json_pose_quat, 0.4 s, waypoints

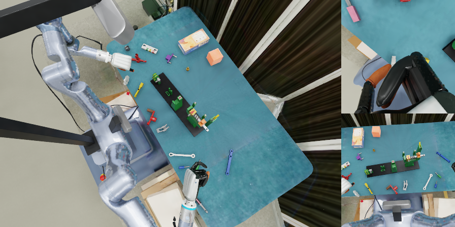R 301 -355 302, 73 12 -67, 13 94 32, 16, tips -34 96 110, -57 111 138, -43 77 79, -57 76 66, -73 78 56. L 219 350 93, -7 -13 -99, 74 -67 4, 23, tips 13 95 118, 35 121 141, 30 83 80, 44 81 69, 59 84 56. Camera 197 -224 1051, 12 20 -97, 87 -50 0
{"right": {"position": [0.301, -0.355, 0.302], "rotation": [0.386, 0.125, 0.906, 0.122], "gripper": 0.016, "thumb": [-0.034, 0.096, 0.110], "index": [-0.057, 0.111, 0.138], "middle": [-0.043, 0.077, 0.079], "ring": [-0.057, 0.076, 0.066], "little": [-0.073, 0.078, 0.056]}, "left": {"position": [0.219, 0.350, 0.093], "rotation": [0.048, 0.913, 0.401, -0.057], "gripper": 0.023, "thumb": [0.013, 0.095, 0.118], "index": [0.035, 0.121, 0.141], "middle": [0.030, 0.083, 0.080], "ring": [0.044, 0.081, 0.069], "little": [0.059, 0.084, 0.056]}}

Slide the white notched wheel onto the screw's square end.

{"right": {"position": [0.301, -0.355, 0.301], "rotation": [0.387, 0.125, 0.906, 0.120], "gripper": 0.022, "index": [-0.057, 0.110, 0.137]}, "left": {"position": [0.200, 0.343, 0.062], "rotation": [-0.005, 0.933, 0.355, -0.052], "gripper": 0.022}}
